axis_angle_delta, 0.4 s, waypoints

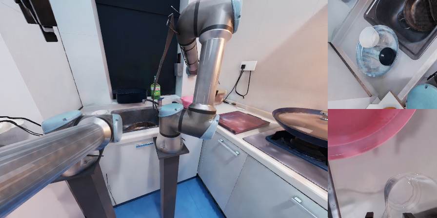R 314 -701 339, -2 -11 -99, -16 -98 11, 34. L -20 169 695, 52 24 -82, -58 -61 -54, 87. Camera -425 -63 607, 89 -25 -38, -26 -97 1

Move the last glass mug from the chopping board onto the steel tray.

right position: 0.6 -0.8 -5.2; rotation: 0.05 -0.01 1.00 3.6; gripper: 3.0
left position: 0.0 0.0 0.1; rotation: -0.58 0.66 -0.48 0.7; gripper: 8.8
